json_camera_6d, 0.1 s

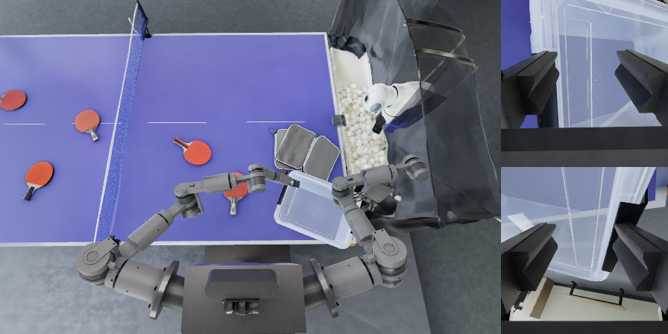R 509 210 1238, -42 68 59, 89 44 13, 48. L 211 87 1277, 55 23 80, 80 14 -59, 50. Camera 1448, 0 -34 -94
{"right": {"position": [0.509, 0.210, 1.238], "rotation": [0.174, -0.582, 0.794, 0.888, 0.441, 0.129], "gripper": 0.048}, "left": {"position": [0.211, 0.087, 1.277], "rotation": [0.250, -0.962, 0.108, 0.795, 0.140, -0.590], "gripper": 0.050}}

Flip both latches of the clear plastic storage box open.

{"right": {"position": [0.520, 0.214, 1.238], "rotation": [0.169, -0.576, 0.800, 0.892, 0.434, 0.125], "gripper": 0.050}, "left": {"position": [0.202, 0.084, 1.278], "rotation": [0.240, -0.965, 0.109, 0.801, 0.134, -0.583], "gripper": 0.050}}
